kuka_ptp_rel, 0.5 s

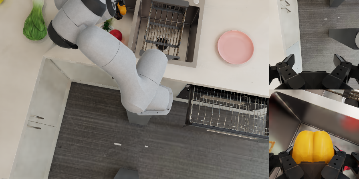R joints -15 47 -38 -130 20 166 48, 214 -728 188, -29 -24 -93, -41 91 -10, 66. L joints -1 -40 0 -154 -1 114 46, 334 242 534, 1 -1 -100, -100 2 -1, 85. Camera -6 -7 1498, 4 -21 -98, -98 -18 0

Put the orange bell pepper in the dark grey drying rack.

R: PTP_REL {A1 -4.44, A2 -15.93, A3 -8.31, A4 -15.41, A5 -7.88, A6 6.61, A7 -15.13}
R: GRIP(27.0)
